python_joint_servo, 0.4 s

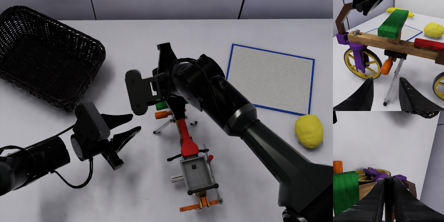R joints 42 118 -106 -4 50 -67, 418 32 194, 44 32 -84, 83 21 52, 9. L joints -5 103 -34 63 -59 -20, 347 93 133, 52 -80 -31, -84 -55 -1, 27. Camera 28 14 931, 40 0 -92, 1 -100 0
right.servo_j([0.733, 2.063, -1.858, -0.076, 0.873, -1.170])
right.gripper.move(0.009)
left.servo_j([-0.084, 1.799, -0.588, 1.092, -1.037, -0.346])
left.gripper.move(0.027)

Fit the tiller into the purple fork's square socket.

right.servo_j([0.733, 2.064, -1.862, -0.076, 0.879, -1.170])
right.gripper.move(0.000)
left.servo_j([-0.096, 1.772, -0.536, 1.324, -1.022, -0.446])
left.gripper.move(0.028)
